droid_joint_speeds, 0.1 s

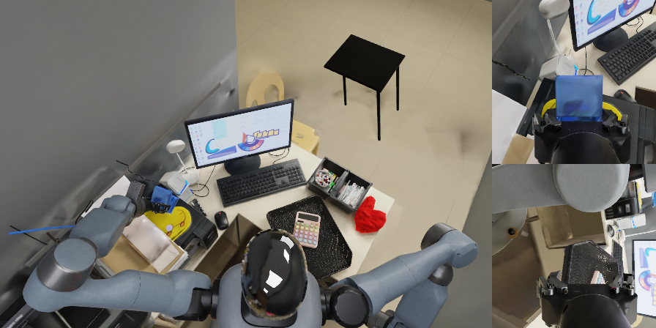R joints -134 -28 -14 123 -26 -29 76, 104 -262 108, 55 64 -54, 45 32 84, 80. L joints 55 50 10 -119 -110 12 20, 383 428 263, 48 -16 -86, -31 -95 0, 78. Camera -118 44 1400, 52 3 -85, 5 -100 -1

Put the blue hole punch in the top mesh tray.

[0.00, 0.00, 0.00, 0.00, 0.00, 0.00, 0.00, 0.22, 0.06, 0.01, -0.08, 0.00, -0.05, 0.01, -0.02, 0.38]
